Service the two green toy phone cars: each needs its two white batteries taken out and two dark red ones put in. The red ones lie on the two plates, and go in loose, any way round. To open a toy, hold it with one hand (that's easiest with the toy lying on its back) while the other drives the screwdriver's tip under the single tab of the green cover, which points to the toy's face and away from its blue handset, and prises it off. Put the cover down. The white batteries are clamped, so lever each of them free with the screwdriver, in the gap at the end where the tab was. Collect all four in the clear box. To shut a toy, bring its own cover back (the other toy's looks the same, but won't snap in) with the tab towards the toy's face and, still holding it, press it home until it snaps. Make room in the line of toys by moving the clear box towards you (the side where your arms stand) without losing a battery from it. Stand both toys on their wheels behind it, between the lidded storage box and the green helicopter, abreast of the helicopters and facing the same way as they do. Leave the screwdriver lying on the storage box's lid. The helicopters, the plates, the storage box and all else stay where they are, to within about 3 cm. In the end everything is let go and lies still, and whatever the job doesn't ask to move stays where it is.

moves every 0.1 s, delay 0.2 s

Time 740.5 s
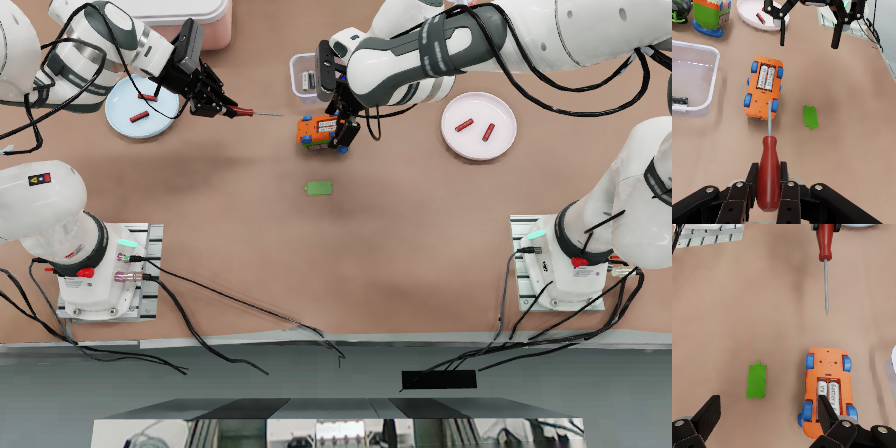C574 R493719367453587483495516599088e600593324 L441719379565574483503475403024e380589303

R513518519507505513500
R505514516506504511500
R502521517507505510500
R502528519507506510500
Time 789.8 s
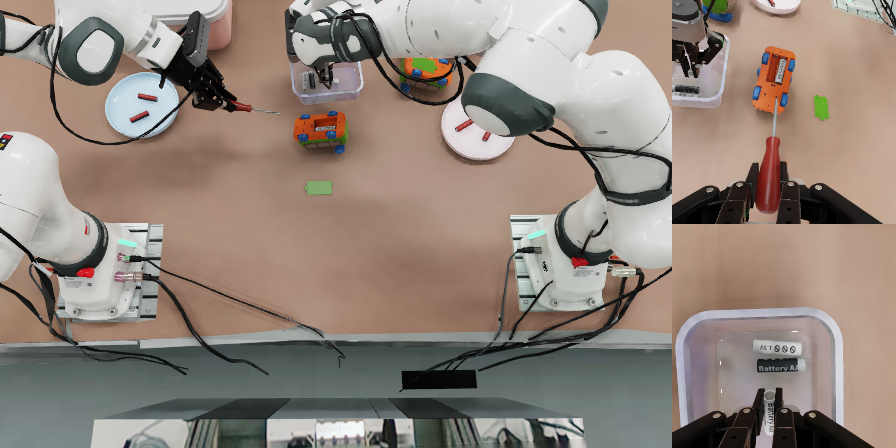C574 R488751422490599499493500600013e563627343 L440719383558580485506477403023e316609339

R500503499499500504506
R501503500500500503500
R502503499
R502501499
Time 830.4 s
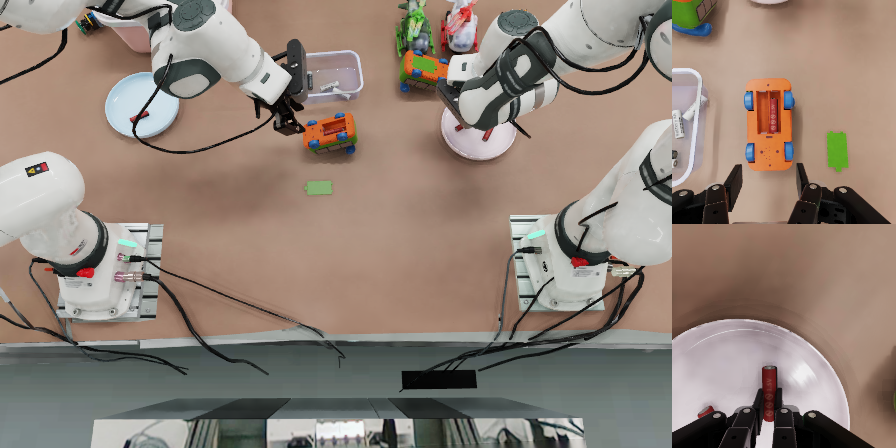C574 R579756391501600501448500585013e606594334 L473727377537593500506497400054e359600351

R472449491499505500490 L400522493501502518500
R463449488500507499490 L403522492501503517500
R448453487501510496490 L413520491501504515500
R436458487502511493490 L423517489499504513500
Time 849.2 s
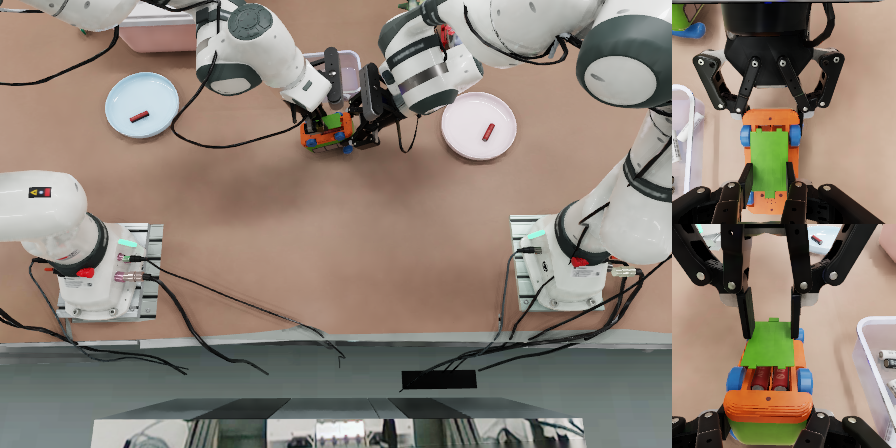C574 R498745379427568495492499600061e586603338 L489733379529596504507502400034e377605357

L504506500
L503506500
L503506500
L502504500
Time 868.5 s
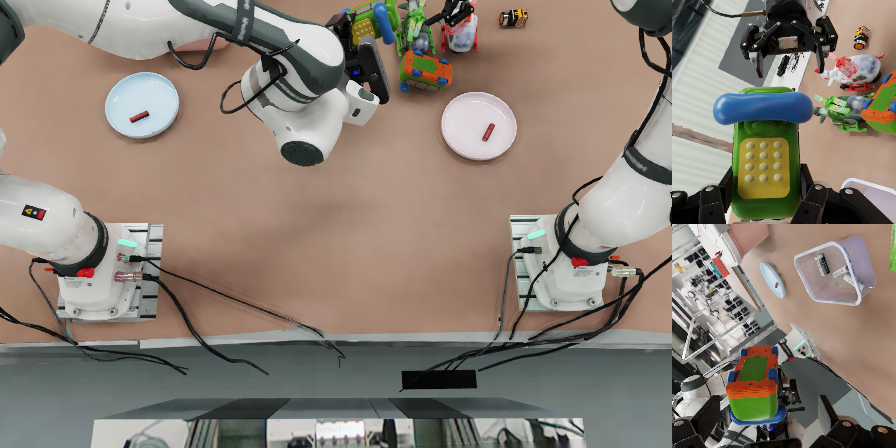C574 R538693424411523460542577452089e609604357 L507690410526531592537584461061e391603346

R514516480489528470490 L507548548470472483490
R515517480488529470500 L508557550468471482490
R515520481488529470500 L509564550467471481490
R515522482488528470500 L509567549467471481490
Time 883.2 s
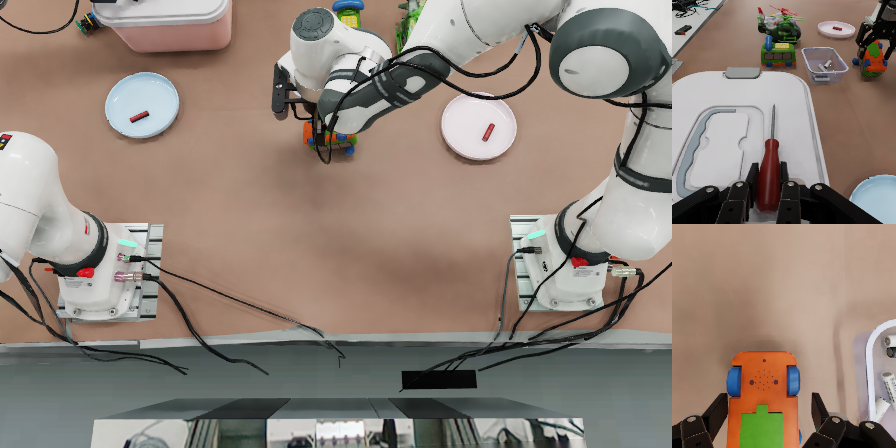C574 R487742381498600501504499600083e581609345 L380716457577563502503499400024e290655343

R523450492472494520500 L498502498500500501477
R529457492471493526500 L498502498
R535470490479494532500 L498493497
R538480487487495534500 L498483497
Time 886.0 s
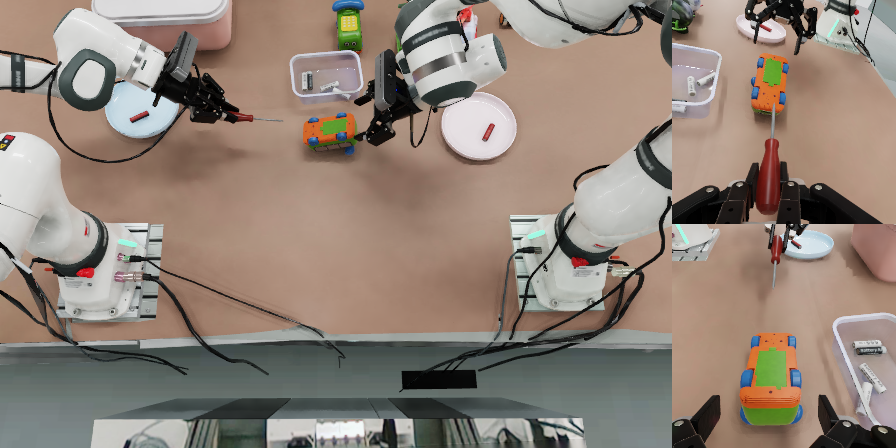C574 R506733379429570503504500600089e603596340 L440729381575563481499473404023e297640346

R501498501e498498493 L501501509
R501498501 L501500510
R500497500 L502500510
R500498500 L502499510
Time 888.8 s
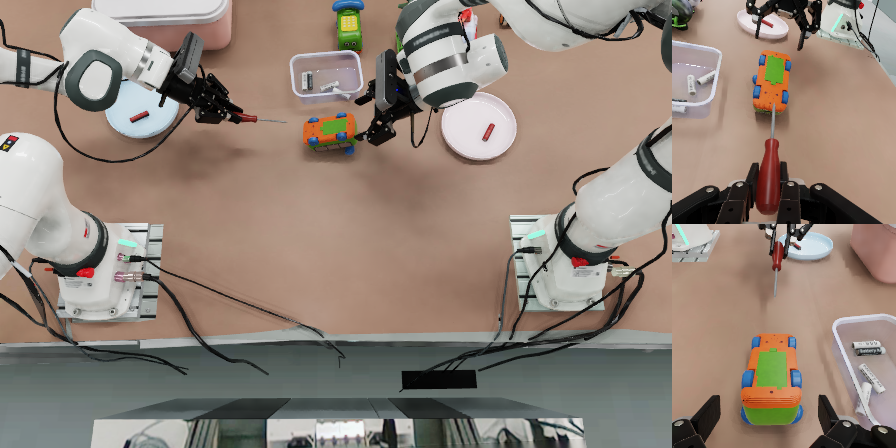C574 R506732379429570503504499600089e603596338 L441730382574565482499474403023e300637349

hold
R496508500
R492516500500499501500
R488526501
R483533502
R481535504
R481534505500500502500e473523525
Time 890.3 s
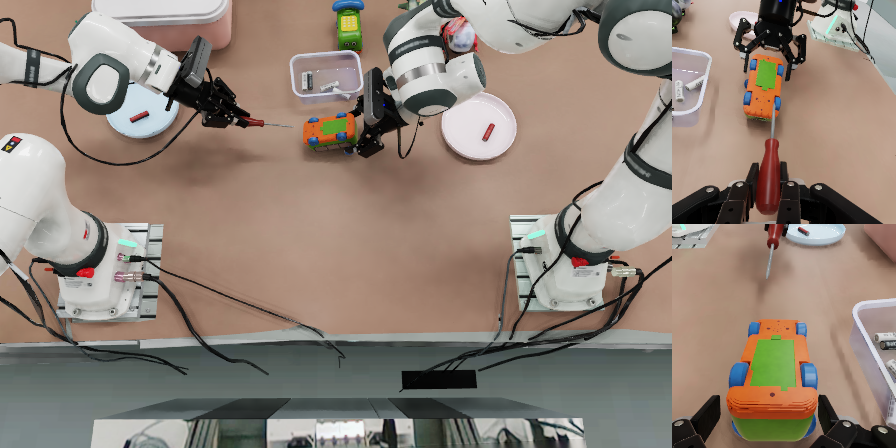C574 R501747379428569501502501600089e593604347 L446730379574564480497473404023e303637353

R496498502501502501460 L517513510502497504490
R498498503501501501460 L515512510502497503490
R501500503501500500460e495499492 L509510509502497503490
R501499503501500500460e495499492 L505509509502498503490
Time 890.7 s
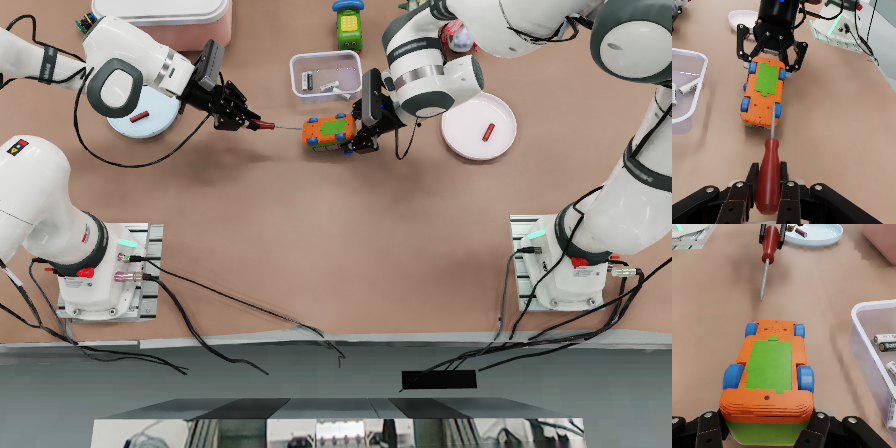C574 R499747379428569502503501600061e590604345 L452732378574564481498473404023e309635359

R501499500501500500460 L502507510502498503490
R501500498 L501506510502498502490
R502501498 L501506509502498502490
R502503498 L501506508502498502490
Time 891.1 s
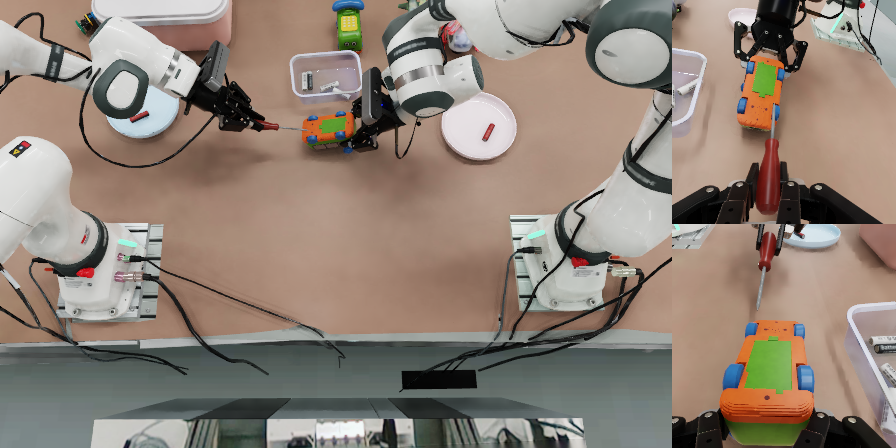C574 R499747380427569503503499600061e589604344 L453733379573565481499473404023e312635362

R502503499 L501505507502498502490
R502503498 L501504505
R502503498 L501502503
R502503498
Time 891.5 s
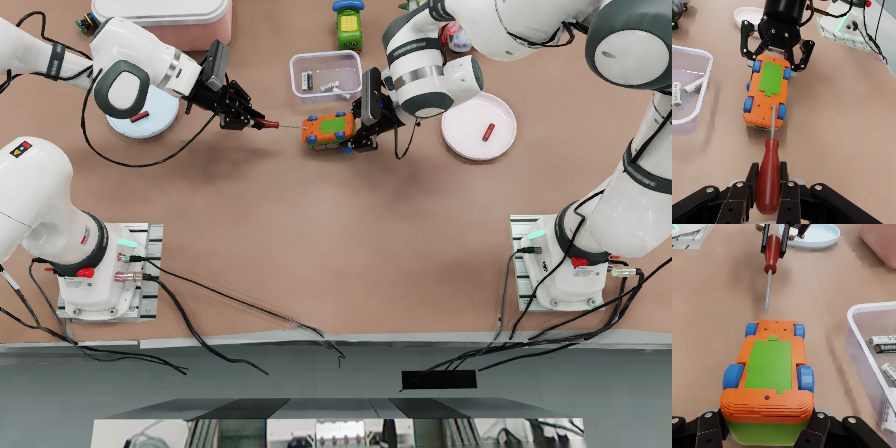C574 R499747380427569503503499600061e589604343 L454734380573566483501474403023e313634362

R502503498
R502503498
R502503498
R502503498
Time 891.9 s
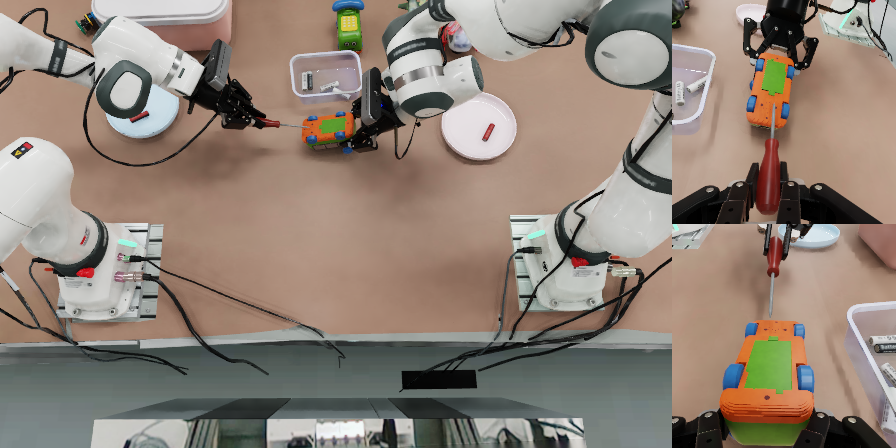C574 R499747380427569503504499600061e589604343 L454734381572567484501475403023e315633363

R502503498
R502503498
R502503498
R502503498
R502502498
R502502498 L502501501501500500490
R502502498 L505504503502500501490
R502502498 L507505503
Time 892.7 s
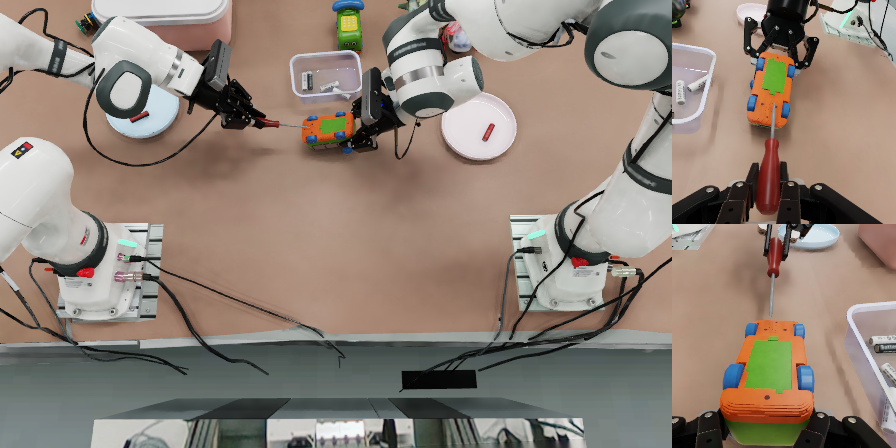C574 R499747380427568503504499600061e589604343 L454734381572567484501475403023e315633363

R502502498 L509506502
R502502498 L509506502
R502502498 L508506502502501502490
R502502498 L506505503502501502490
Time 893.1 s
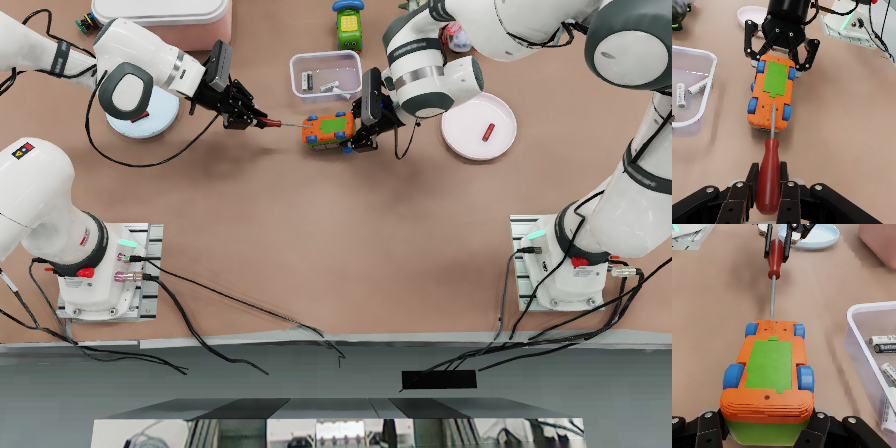C574 R499747380427568503504499600061e589604343 L455735381573567485502476403023e316633364

R502502498 L503505503502501503490
R502502498 L501505503
R502502498 L500504503
R502502498 L500504503
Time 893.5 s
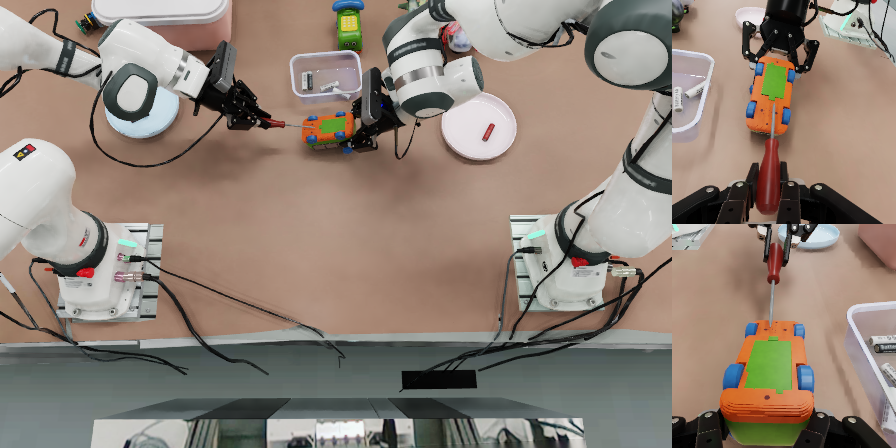C574 R499747380427568503504499600061e589604343 L457735381573567484501477403023e318633366

R502502498 L500504502
R502502498 L500504502
R502502498 L501503501
R502502498 L500502501
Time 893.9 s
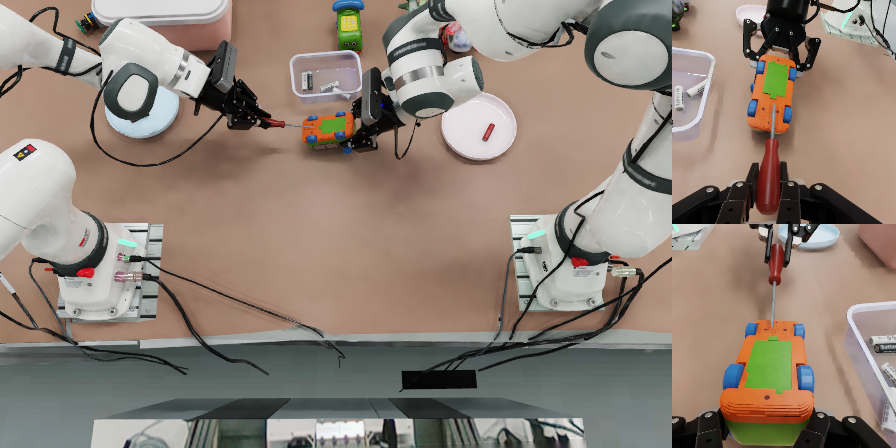C574 R499747380427568503504499600061e589604343 L457736382572568485501477403023e319632366

R502502498
R502502498
R502502498
R502502498
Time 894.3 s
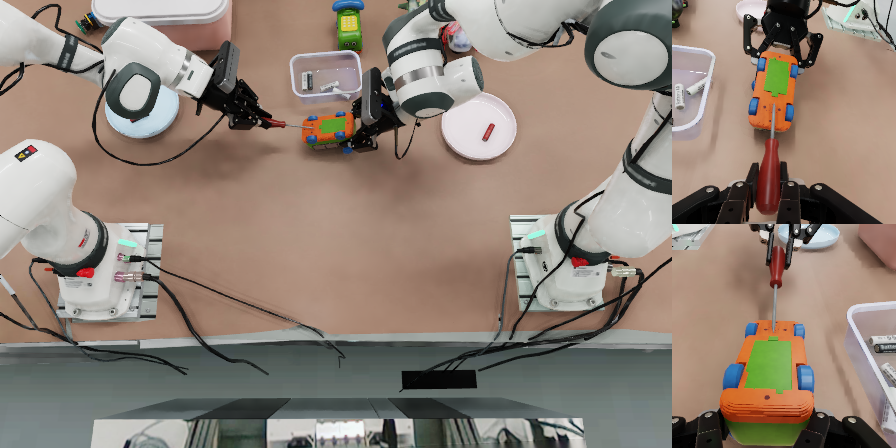C574 R499747380427568503504499600061e589604343 L457736382571569485501478402023e321630366

R502502498
R502502498
R502502498 L501500499499500498490
R502502498 L503500499
R502502498 L504501499
R502502498 L506501499
R502502498 L508500498
R502502498 L510500498
R502502498 L511499498
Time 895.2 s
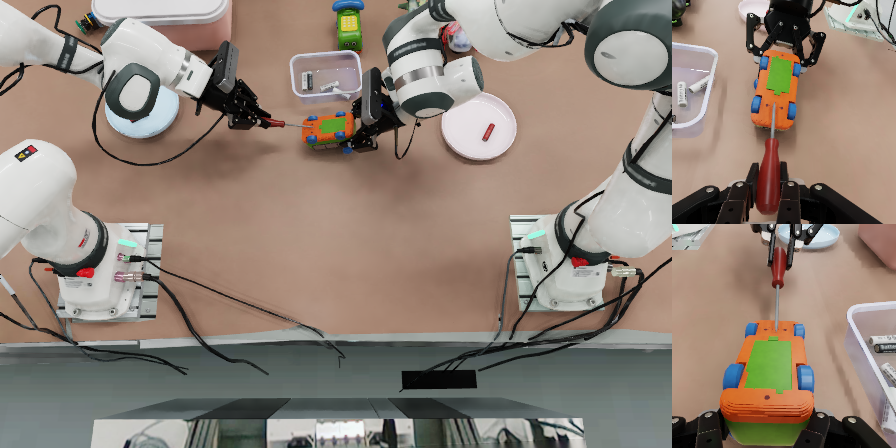C574 R499747380427568503504499600061e589604343 L456737383571569486502478402023e321630366

R502502498 L511499498
R502502498 L511499499
R502502498 L511499499
R502502498 L511499499
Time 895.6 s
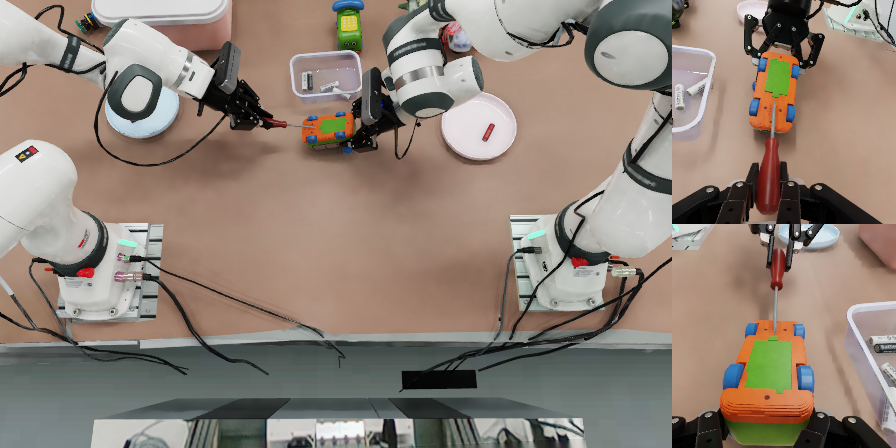C574 R499747380427568503504499600061e589604343 L458737382571569486501478402023e322630367

R502502498 L511498499
R502502498 L511498499
R502502498 L511497500
R502502498 L511496500
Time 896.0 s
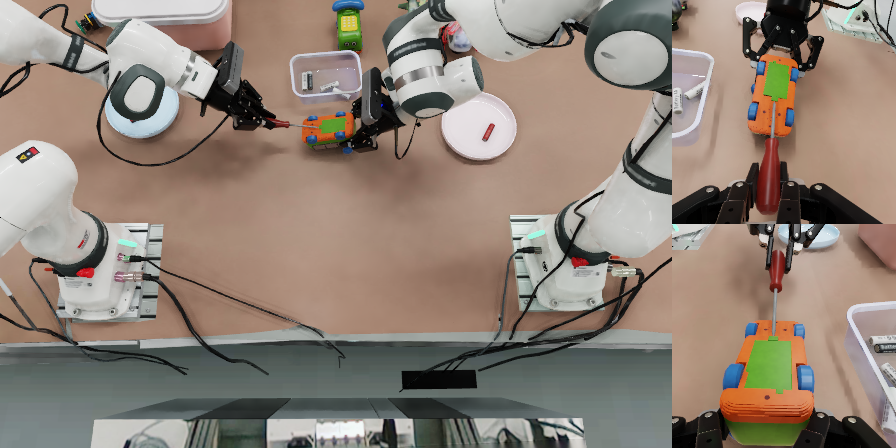C574 R499747380427568503504499600061e589604343 L459737382571569485501478402023e323630368

R502502499 L512496500
R502502499 L512496500
R501502499 L512496500
R501502499 L511496500
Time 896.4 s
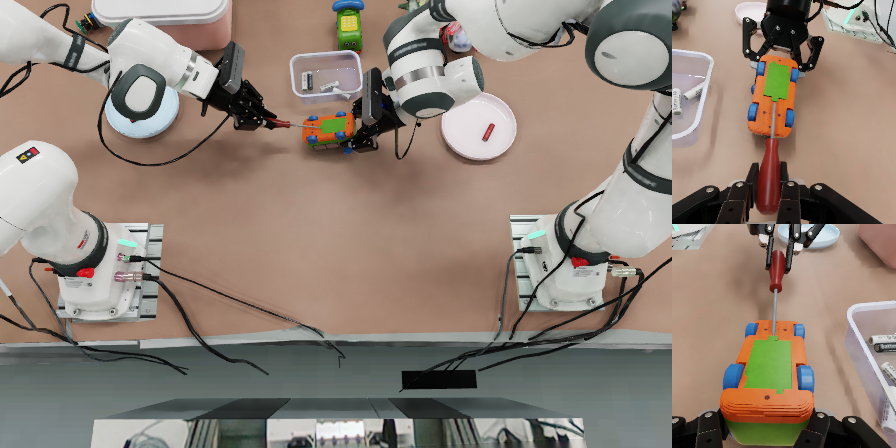C574 R499747380427568503504499600061e589604343 L460737382571569485501478402023e324630368

R500502499 L510496500
R500502499 L510496500
R500502499 L510496500
R500502499 L509496500
R500502499 L508496500
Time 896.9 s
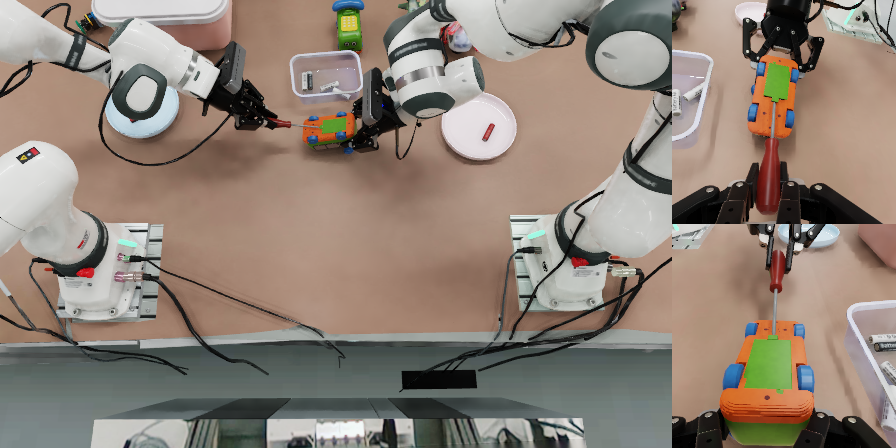C574 R500747380427568503504499600061e589603343 L460736382571569485501478402023e324630369

R499502499 L506497499
R499502499 L502498499
R499502499 L498500500
R499502499 L495501500
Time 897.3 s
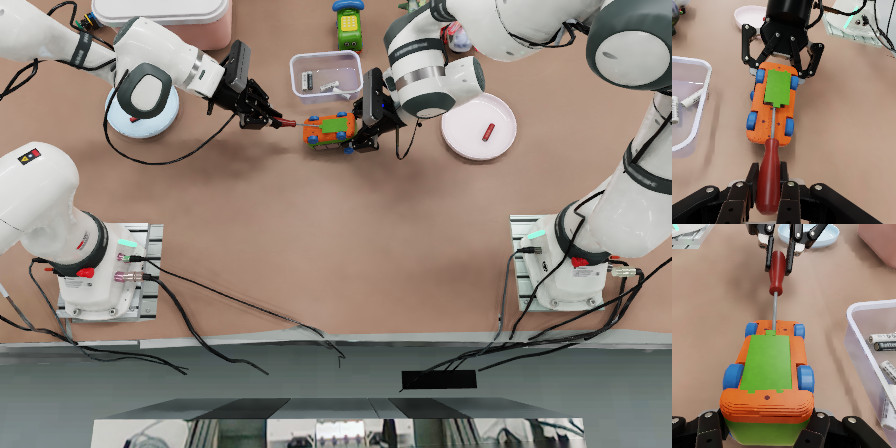C574 R500747380427568503504499600061e589603343 L464735382572568485501478402023e326630370

R499502499 L495501500
R499502499 L495501500
R499502499 L496501499
R499502499 L497501497
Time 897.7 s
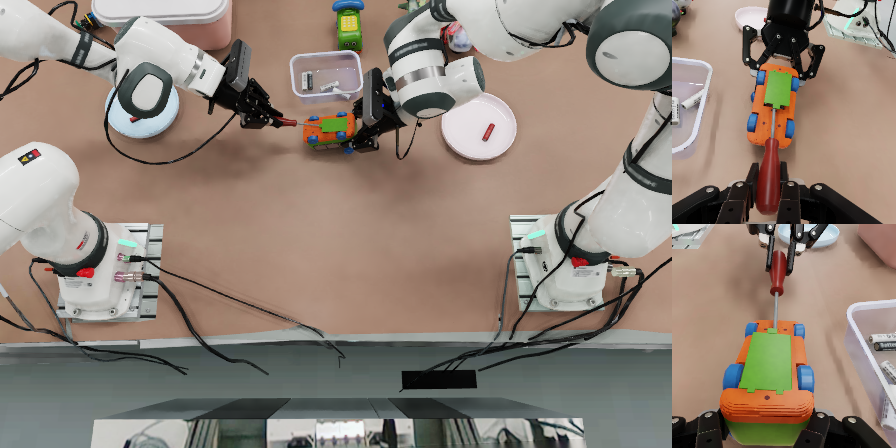C574 R500747380427568503504499600061e589603343 L464735382572568485501478403023e327630370

R499502499 L498501495
R499502499 L499501494
R499502499 L499501495
R500502499 L499500497
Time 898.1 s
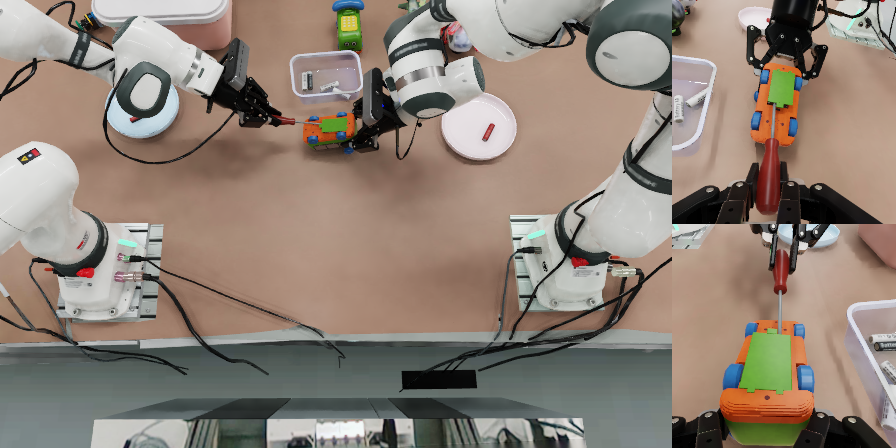C574 R500747380427568503504499600061e589603343 L463735383572568486502477403023e326630370

R500502499
R500502499
R500502499
R500502500
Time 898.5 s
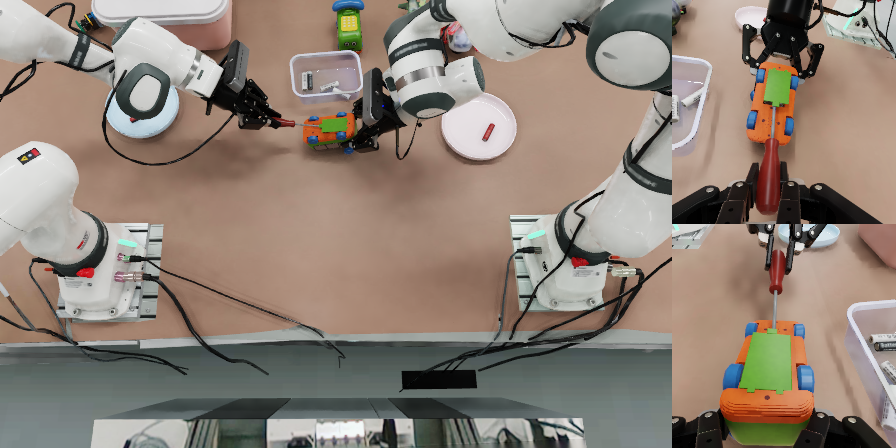C574 R500747380427568503504499600061e589603343 L463736382572568485501477403023e325631370

R500502500
R500502500
R500502500 L496500500
R500502500 L491500500499500499490
R500502500 L486500500
R500502500 L483499499498501499490
R500502500e494500494 L477495493494505498490
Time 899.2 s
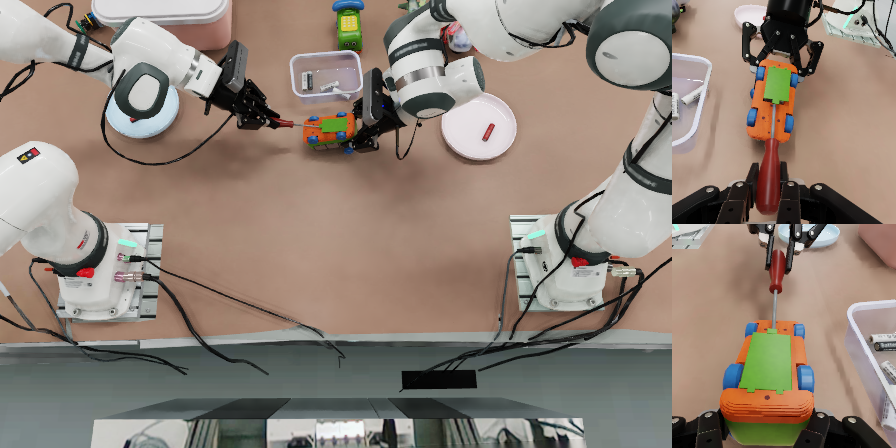C574 R500747380427568503504499600061e589603343 L461736382572568484501477403023e323631369

R500502500e493500492 L474491488490510498490
R500502499499499499528 L460482480489510499490
R501502499499500499528 L449475475488509499490
R502503500499500499528 L442472472494503501490
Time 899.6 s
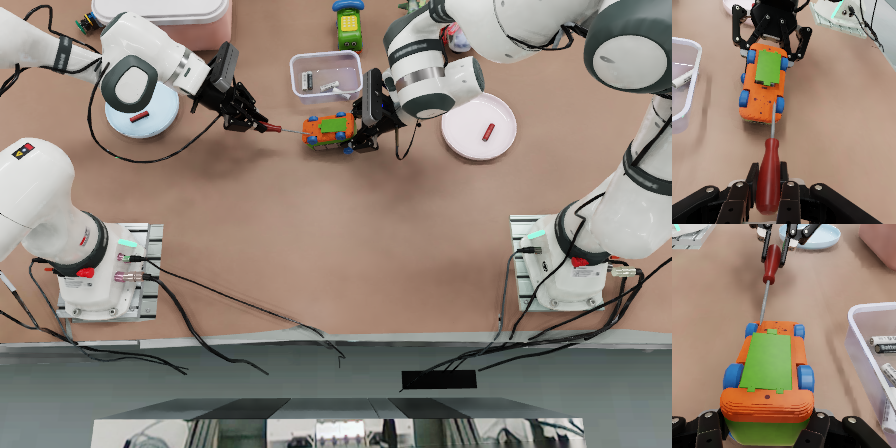C574 R499747380427568503503499600061e588603342 L453736379568569476494471404023e313635363

R501501501499500500521 L439473468500498504490
R497493507500501501508 L447479468506492506490
R496489509e499496490 L453487469510490508490
R493482507500501497500e500493484 L464499476511490510490
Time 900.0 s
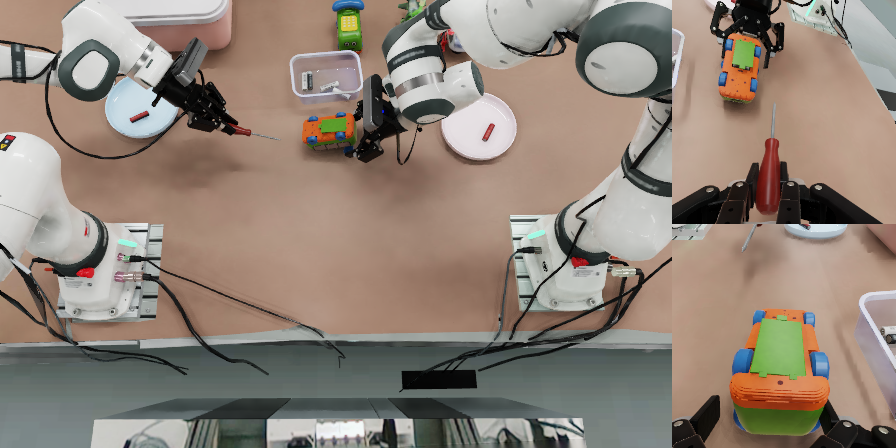C574 R501750378429570502502500600089e586604341 L437727373568567469491467406023e296639343

R490475503500501493500 L473507484509491511490
R488467500500501488500 L484511492506493509490e509474475
R488461499501501485500 L492512498503495507490e508483495
R489461500502502484500 L497510502502497505490
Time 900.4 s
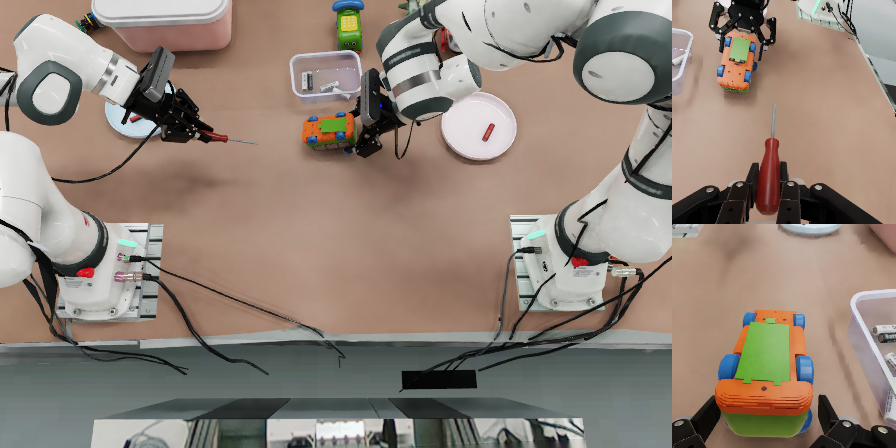C574 R500748380432573502503501600089e586603339 L427722365567571481499475403023e290633319

R491463500502502485500 L500508504501497504490
R493470500502502486500 L500508504501497504490
R498477499502502487500 L500508504500497503490
R502482498501502486500 L500508503500498503490e503497509
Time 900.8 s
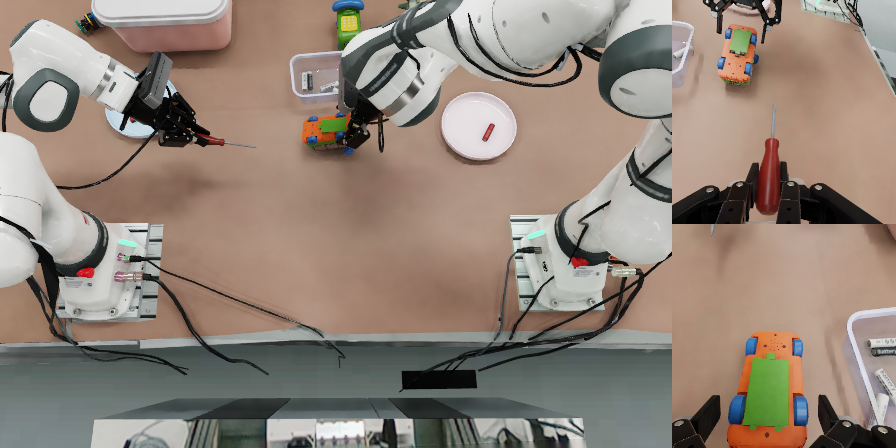C574 R496738380446584502503499600089e588600333 L425723365566573483500477403023e291631316

R505482498501502485500 L499508502500499503490e501500508
R503482497500502483500 L499505502
R504485496499502486500 L499502503
R501484497499502483500 L499501504
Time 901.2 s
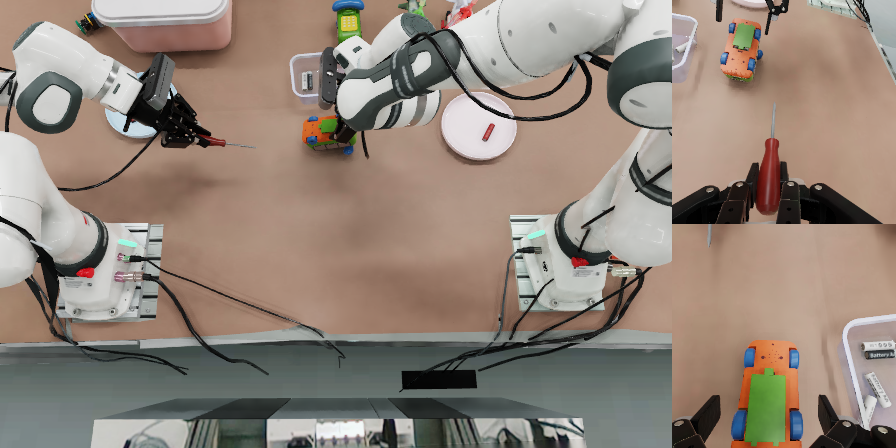C574 R493734380460591504504497600089e588599330 L426724364564575484503477403023e291631318

R495482500498501476500 L498500504
R489479503498501468500 L499500502e494511499
R483478506498501466466 Le493512499
R478483509500501467466 L501498499
